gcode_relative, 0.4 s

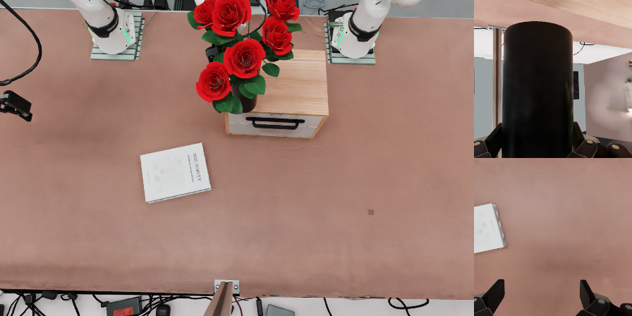R 577 -521 426, -1 -3 -100, 2 -100 3, 89. L 427 41 364, 91 38 -19, -38 92 2, 79. Camera 880 23 1045, -32 0 -95, -1 100 1

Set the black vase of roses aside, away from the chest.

T2 G91 G1 X27.6 Y89.8 Z2.0 A-0.2 B0.2 C10.3 S38.7
